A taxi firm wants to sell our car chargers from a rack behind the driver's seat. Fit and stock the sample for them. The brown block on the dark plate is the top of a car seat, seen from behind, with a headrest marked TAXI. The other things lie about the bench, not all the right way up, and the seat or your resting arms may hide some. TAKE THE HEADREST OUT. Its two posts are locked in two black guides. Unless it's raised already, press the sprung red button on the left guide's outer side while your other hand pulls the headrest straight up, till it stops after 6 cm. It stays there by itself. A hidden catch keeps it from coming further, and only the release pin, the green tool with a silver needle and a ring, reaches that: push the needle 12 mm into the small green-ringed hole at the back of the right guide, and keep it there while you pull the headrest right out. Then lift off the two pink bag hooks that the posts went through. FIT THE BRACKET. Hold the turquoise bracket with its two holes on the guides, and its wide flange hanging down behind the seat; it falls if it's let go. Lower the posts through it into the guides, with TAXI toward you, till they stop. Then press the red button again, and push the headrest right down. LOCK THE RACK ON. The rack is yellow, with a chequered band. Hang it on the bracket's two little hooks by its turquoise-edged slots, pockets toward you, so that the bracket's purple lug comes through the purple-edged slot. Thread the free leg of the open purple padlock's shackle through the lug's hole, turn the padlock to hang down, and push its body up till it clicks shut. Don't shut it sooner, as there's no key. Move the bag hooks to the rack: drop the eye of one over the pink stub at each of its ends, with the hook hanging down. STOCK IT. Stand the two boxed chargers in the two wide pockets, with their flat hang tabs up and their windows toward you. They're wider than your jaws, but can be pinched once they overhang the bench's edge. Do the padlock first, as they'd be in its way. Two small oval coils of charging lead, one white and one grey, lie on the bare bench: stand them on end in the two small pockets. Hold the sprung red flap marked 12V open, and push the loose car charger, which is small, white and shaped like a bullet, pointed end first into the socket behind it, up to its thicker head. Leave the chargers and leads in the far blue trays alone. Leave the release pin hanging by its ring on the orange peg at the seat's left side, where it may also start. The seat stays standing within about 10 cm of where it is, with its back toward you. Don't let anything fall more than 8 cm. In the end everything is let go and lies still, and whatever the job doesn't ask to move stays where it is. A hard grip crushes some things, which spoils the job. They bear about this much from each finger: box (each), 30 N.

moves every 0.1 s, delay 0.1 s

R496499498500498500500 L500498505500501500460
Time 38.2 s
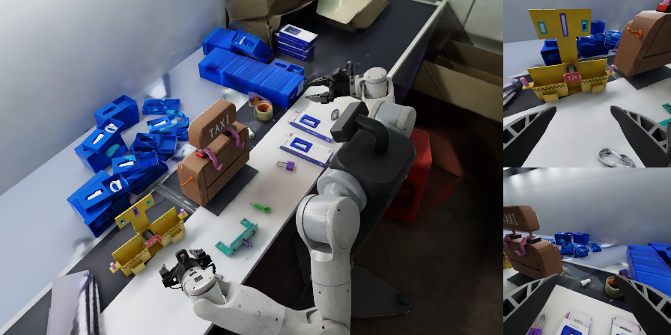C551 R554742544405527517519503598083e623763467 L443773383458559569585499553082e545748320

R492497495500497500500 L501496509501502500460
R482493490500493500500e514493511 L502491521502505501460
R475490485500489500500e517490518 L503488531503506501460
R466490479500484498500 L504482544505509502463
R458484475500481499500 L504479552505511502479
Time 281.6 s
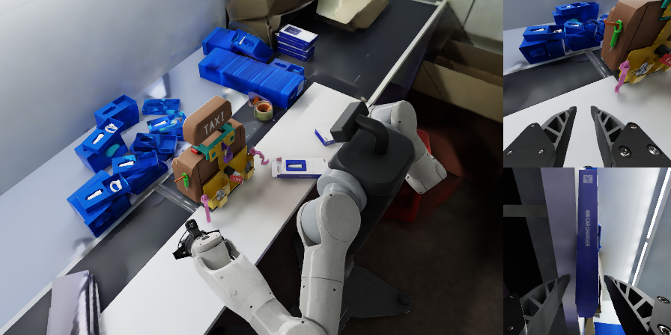C551 R616806554431500573500400500049e645753450 L450770398463571561586500552022e528716303

R500500500500500500486
R500500500500500500486
R500500500500500500486
R501500499500500500486
R501501499500500500489
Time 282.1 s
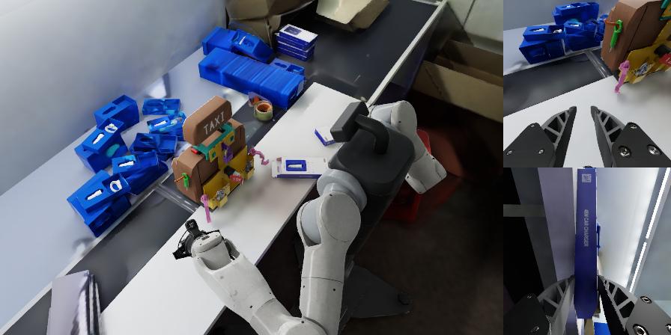C551 R616805554431500573500400500029e645753450 L450770398463571561586500552022e528716303

R500501500500500500491
R500501500499500500493
R500501500499500500493
hold
hold
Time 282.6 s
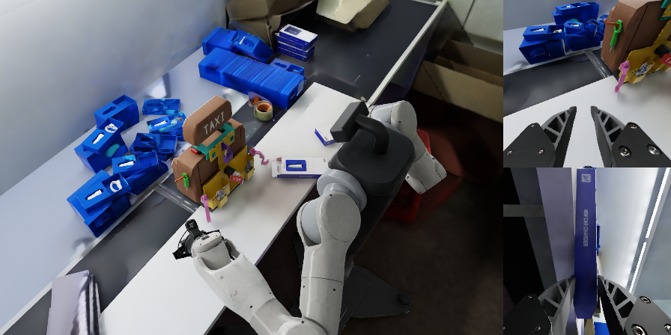C551 R616805554431500573501400500029e646753449 L450770398463571561586500552022e528716303

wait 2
R500495499
R500490499
R500477500
R500464501
R493455496506496500490
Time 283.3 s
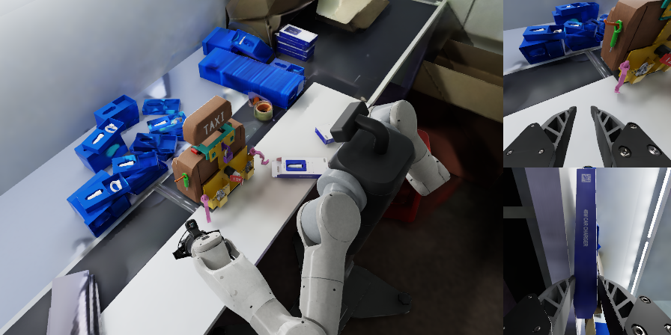C551 R616799554431502573500400502029e648751445 L450770398463571561586500552022e528716303

R485451490510493500490
R472451481516488500504
R463452474520485500500e514486499
R457458471522482499490e513488506
R454461468523480499490
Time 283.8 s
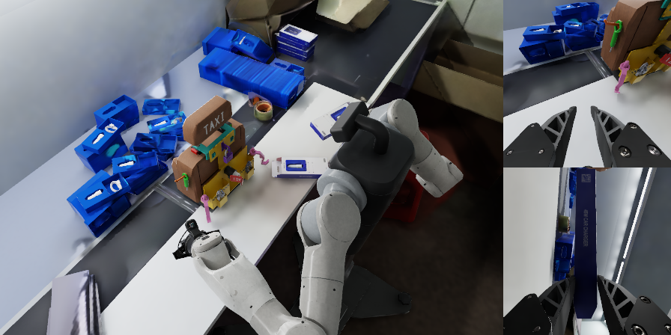C551 R601776543416485553500404473029e653745442 L450770398463571561586500552022e528716303

R453463467524480500504
R452465466524479499500
R452466467524479499490
R452466467525479500490
R451467466525479500504
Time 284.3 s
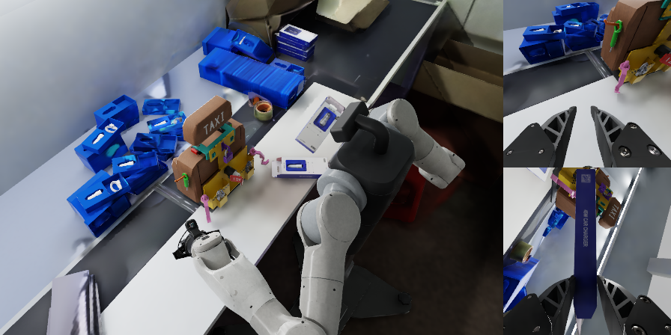C551 R577759526404475509514424437029e656743452 L450770398463571561586500552022e528716303

R451467466525479500500e505492535
R451468465525479501490e504489541
R451471464524478500490
R451471465524478500504
R451470466525478500500
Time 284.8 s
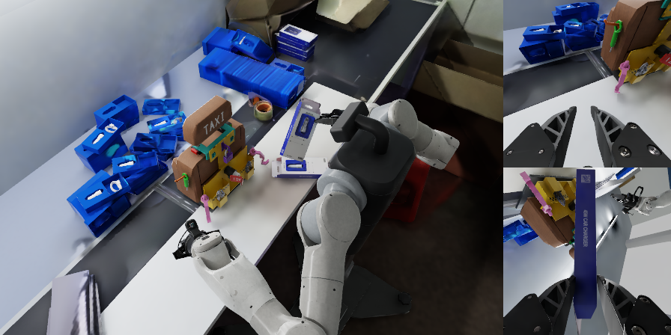C551 R552746509409484463540455420029e655739472 L450770398463571561586500552022e528716303

R450471467525479500490e484483560
R450472468525479500490e477476566
R454476470522480500504
R456479475520482500500
R461483481517485500490
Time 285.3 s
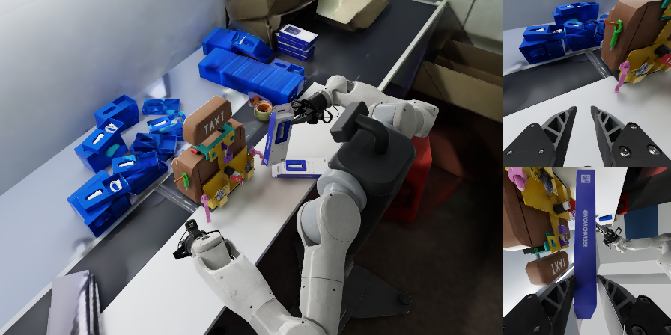C551 R527735495427508432567486427029e642731499 L450770398463571561586500552022e528716303

R466486487514487500490
R465490492512488500504
R462491496512489501500e446505521
R462495505508493502490e450505515
R466501513504496502490
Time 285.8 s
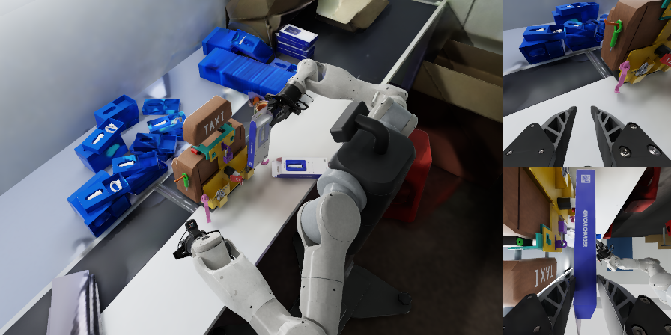C551 R508732492441525423579500439029e620729513 L450770398463571561586500552022e528716303

R471507517501498501504
R474507517
R482510513500500501490e480496504
R489512508e490494504
R496512504500500500504
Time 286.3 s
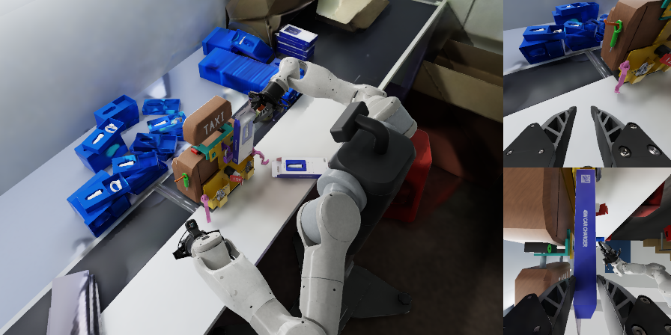C551 R497739500441525423580501440029e606731515 L450770398463571561586500552022e528716303

R498509501
R499504499500500500490
hold
R500498499500499501504
R501498499
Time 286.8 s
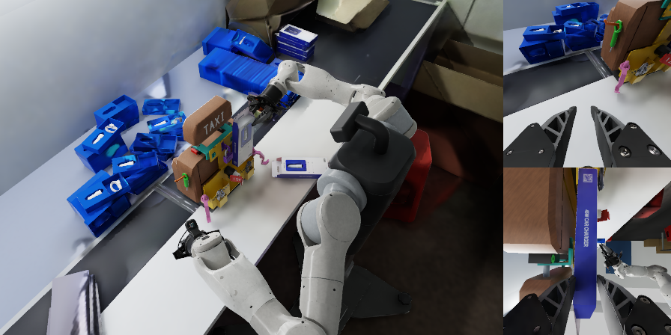C551 R497741500441525423580500439029e605731516 L450770398463571561586500552022e528716303

R501498499500499500490
hold
R500499499500500501504
hold
R500500500500500500490
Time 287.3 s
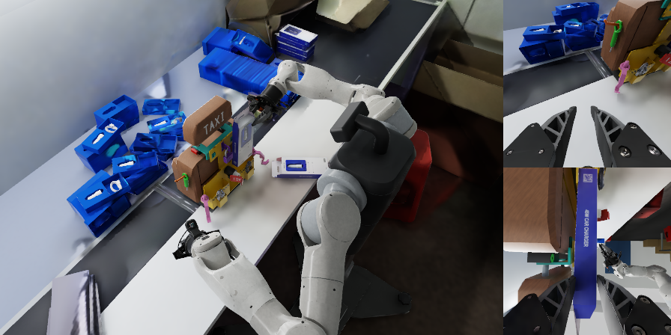C551 R497741500441525423580501440029e605731516 L450770398463571561586500552022e528716303

hold
R500499501500500500504
hold
R500500500500500500490
hold
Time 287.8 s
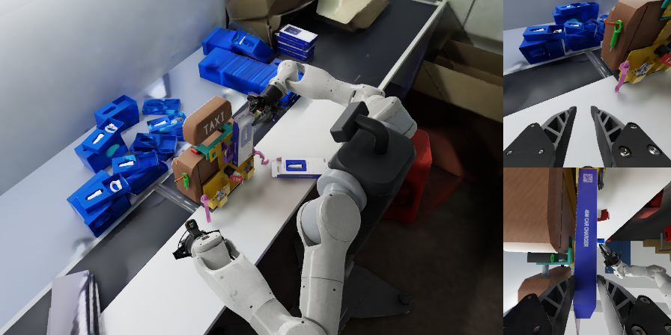C551 R497741500442525423580501440029e605731516 L450770398463571561586500552022e528716303

R500501499501500500504
R501502498
R501503498501501500490
R501504498
R501504498501500500504e505493503
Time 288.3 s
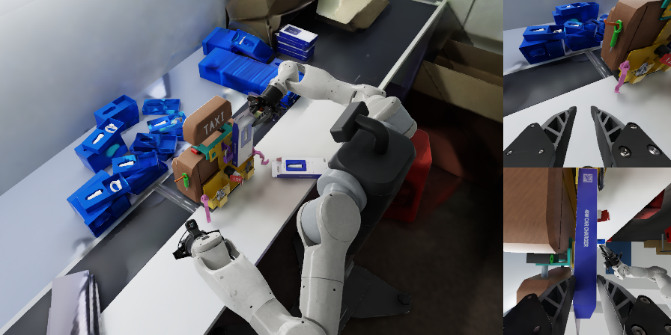C551 R497742499441526424579501439029e606730516 L450770398463571561586500552022e528716303

R501504498e506492504
R501505498502501500490
R501503498
R501504499500500500504
R501504500
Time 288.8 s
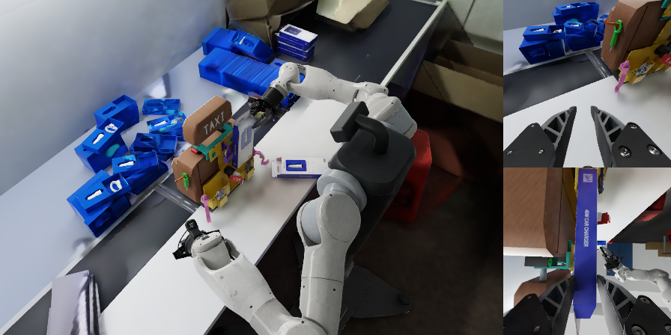C551 R497743498440527425579503438029e608729516 L450770398463571561586500552022e528716303

R500506500500500499490
R500506499
R500505499500500500504e501495503
R501504501e501493503
R503503503501500499490
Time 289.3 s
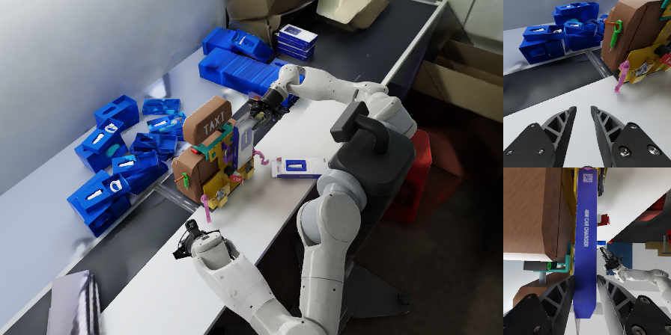C551 R497745499440527424579503438029e608728517 L450770398463571561586500552022e528716303

R503502504
R502501502500500500504
R500502500501500499500
R499503499501500499490
R499504498502500499490
